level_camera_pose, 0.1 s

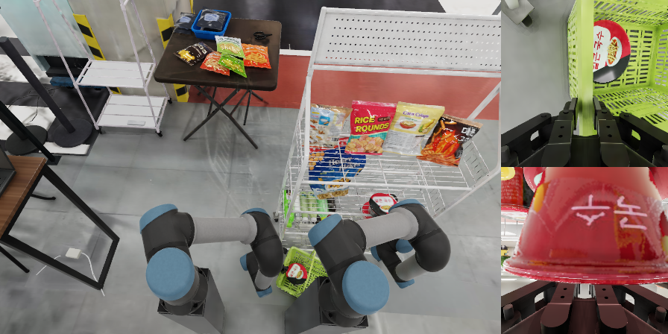R 736 1326 696, -1 26 97, -100 0 -1, 9. L 209 1661 409, 34 93 -17, 83 -38 -41, 17. Camera 1849, 2 83 56, 100 -2 0
R684832424499526597400500499009 L552915352534593483583462459017

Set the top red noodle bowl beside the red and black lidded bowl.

R684832423500526596400500500008 L552915352534593483583462459000
